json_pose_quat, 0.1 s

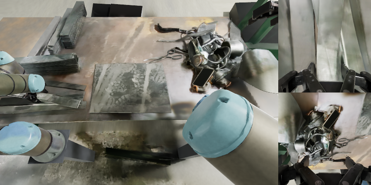R 375 -501 434, 48 1 -88, 2 100 3, 88. L 288 572 18, -5 1 -100, -98 21 5, 68. Camera -117 -1 747, 50 -3 -87, -3 -100 1
{"right": {"position": [0.375, -0.501, 0.434], "rotation": [0.249, 0.013, 0.968, 0.010], "gripper": 0.088}, "left": {"position": [0.288, 0.572, 0.018], "rotation": [0.015, 0.627, -0.779, -0.020], "gripper": 0.068}}

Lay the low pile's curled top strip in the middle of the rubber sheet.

{"left": {"position": [0.290, 0.572, 0.019], "rotation": [0.013, 0.627, -0.779, -0.019]}}
